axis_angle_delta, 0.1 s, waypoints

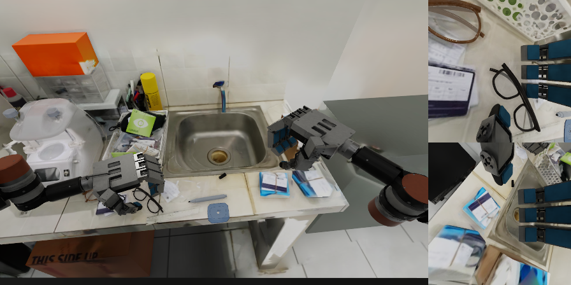R 510 -189 158, 1 19 -98, -99 -10 -3, 22, tips -99 -67 135, -92 -101 129, -68 -118 126, -41 -132 121. L 460 226 12, 8 -7 -99, 78 -61 11, 33, tips -100 66 135, -97 111 133, -70 126 131, -41 137 124. Base. Head 0 46. Camera 129 0 613, 70 0 -72, 0 -100 0

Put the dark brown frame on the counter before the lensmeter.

right position: 0.0 0.0 0.0; rotation: 0.59 -0.01 -0.81 0.6; gripper: 2.4; thumb: 0.0 -0.1 -0.1; index: 0.1 0.1 -0.1; middle: 0.1 0.1 -0.1; ring: 0.0 0.1 -0.1
left position: -0.1 0.1 -0.2; rotation: 0.65 0.49 0.58 0.1; gripper: 3.0; thumb: 0.0 0.2 -0.1; index: 0.3 -0.5 -0.3; middle: 0.3 -0.5 -0.3; ring: 0.2 -0.4 -0.3
base: 0.0 0.0 0.0
head: 0.0 -0.2
